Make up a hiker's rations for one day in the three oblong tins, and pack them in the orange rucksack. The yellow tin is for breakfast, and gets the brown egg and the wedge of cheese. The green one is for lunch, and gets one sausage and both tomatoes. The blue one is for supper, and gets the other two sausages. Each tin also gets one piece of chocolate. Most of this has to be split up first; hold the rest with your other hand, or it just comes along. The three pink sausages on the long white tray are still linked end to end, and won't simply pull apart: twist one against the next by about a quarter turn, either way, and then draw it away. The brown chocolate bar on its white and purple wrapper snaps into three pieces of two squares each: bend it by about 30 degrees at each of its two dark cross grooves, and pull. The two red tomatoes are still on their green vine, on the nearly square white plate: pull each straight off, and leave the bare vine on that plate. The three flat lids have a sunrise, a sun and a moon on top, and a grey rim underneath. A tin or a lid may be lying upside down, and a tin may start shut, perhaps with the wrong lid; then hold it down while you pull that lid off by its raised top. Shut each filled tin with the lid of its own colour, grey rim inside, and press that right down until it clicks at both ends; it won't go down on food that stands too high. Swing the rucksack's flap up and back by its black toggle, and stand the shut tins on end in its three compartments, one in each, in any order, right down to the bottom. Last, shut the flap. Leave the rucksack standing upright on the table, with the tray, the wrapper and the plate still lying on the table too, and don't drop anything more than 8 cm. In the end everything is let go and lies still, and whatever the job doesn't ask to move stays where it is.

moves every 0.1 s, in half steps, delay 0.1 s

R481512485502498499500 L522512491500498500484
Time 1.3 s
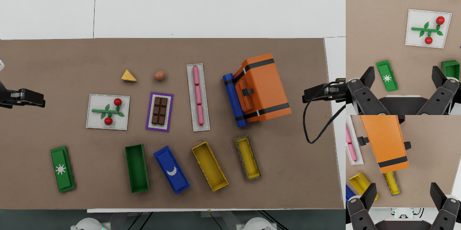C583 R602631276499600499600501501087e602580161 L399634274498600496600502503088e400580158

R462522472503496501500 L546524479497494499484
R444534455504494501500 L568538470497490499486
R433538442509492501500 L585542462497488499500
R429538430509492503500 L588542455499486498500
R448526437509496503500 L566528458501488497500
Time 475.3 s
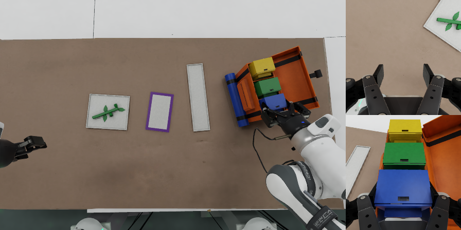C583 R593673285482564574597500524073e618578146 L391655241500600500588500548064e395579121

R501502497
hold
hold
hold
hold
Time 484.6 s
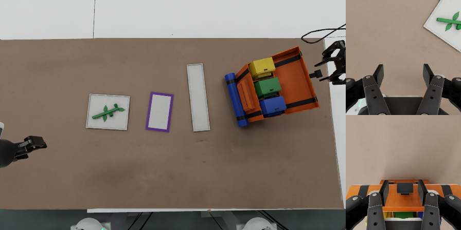C583 R631664308491600499522501402051e614598193 L391655241500600500588500548064e395579121

R497510499
R497504499
hold
hold
hold
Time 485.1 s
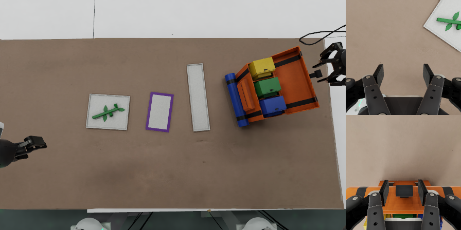C583 R631666308491600499522501402051e614598192 L391655241500600500588500548064e395579121

hold
hold
hold
R504500501
R506500500
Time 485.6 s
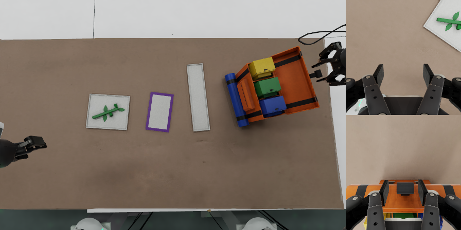C583 R630666308491600499522501403051e613597192 L391655241500600500588500548064e395579121

R506500500
R506500500499500498460
R504500501499500498460
R503500501499500498460
R501500502500500500465
R499500503500500500472
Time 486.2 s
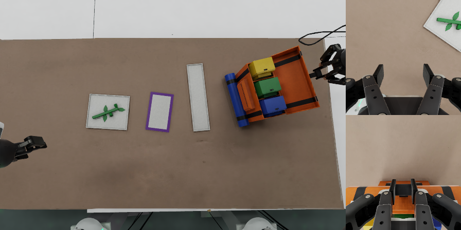C583 R631666307492600499522501403027e613597192 L391655241500600500588500548064e395579121

R499500503500500500472
R499500503500500500472
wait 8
R494490500501500496490
R491482499502498493490
R482466497502498487490
R475454495503500482490
R463440491506500479490
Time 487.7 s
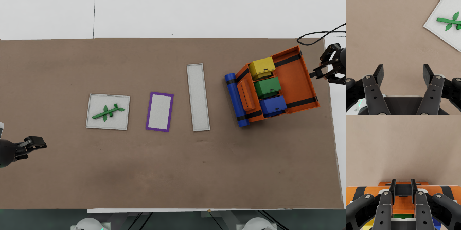C583 R630664308497600499524500403027e612597191 L391655241500600500588500548064e395579121

R452432488507502477490
R439430482509502476490
R431430476509504476490
R426438473509504476490
R424446472508504474490
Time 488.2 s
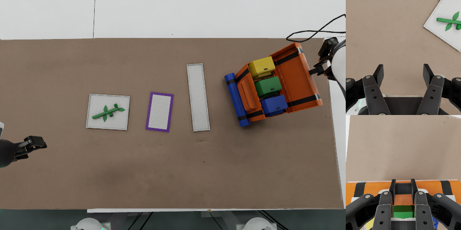C583 R622653307515599503525499403027e606593187 L391655241500600500588500548064e395579121

R421458471508504474490
R419464471508504474490
R415474471508504474490
R412480469511502475490
R410490468511502475490
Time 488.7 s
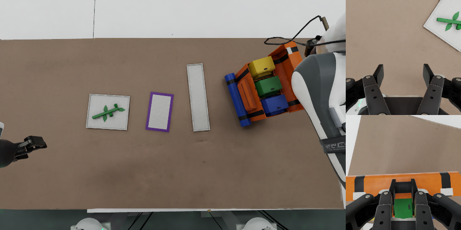C583 R609646304534594507524498403027e598589181 L391655241500600500588500548064e395579121

R405500467509502476490
R405514467509502476490
R406524469508502474490
R410534474508502474490
R413538478508500474490
